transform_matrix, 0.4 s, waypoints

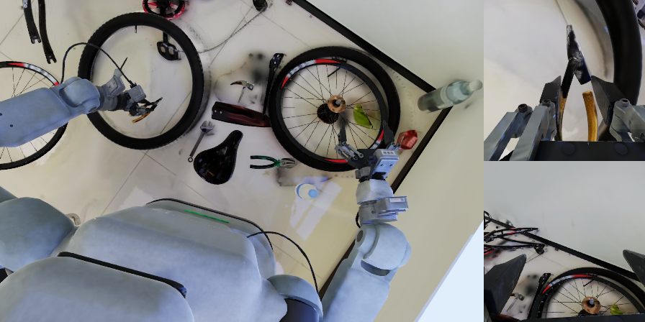R 417 -328 522, 93 25 -28, 26 -97 0, 101. L 369 332 136, 22 -33 -92, -71 -70 8, 33. Camera 209 -73 1204, 5 1 -100, 27 -96 1
right matrix: 0.274 0.256 0.927 0.417 0.072 -0.967 0.246 -0.328 0.959 -0.001 -0.283 0.522; gripper: 0.101
left matrix: 0.671 -0.709 0.218 0.369 -0.635 -0.701 -0.325 0.332 0.383 0.080 -0.920 0.136; gripper: 0.033

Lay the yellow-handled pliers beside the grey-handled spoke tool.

left matrix: 0.746 -0.597 0.293 0.403 -0.536 -0.801 -0.266 0.413 0.394 0.041 -0.918 0.163; gripper: 0.000
